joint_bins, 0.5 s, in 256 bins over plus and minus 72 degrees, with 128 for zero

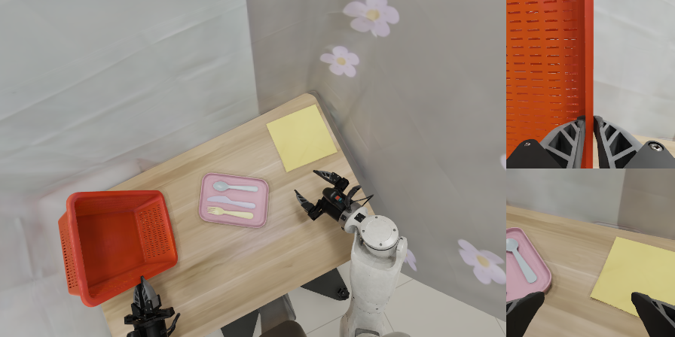R joints -108 -92 128 -134 -28 46 69, 347 -312 140, 77 19 -61, 24 -97 1, 82. L joints 134 -81 -107 -129 -33 4 -24, 361 224 191, 95 -30 -1, -28 -91 30, 6. Camera 390 -148 906, 11 -6 -99, -52 -85 0

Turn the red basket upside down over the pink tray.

128 128 128 128 128 128 128 255 131 133 143 125 197 100 139 0
